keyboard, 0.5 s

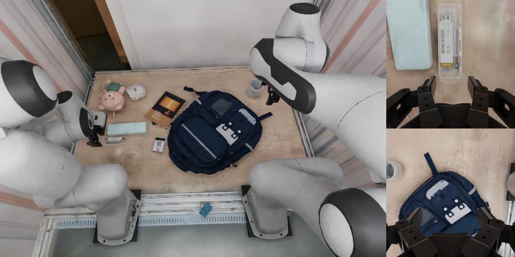R 260 639 499, 0 100 0, 3 0 -100, 85. L -468 905 448, -1 100 0, 5 0 -100, 49. Camera 951, -2 88 48, 100 2 0

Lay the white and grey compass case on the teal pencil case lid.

L> d1 f14 s1
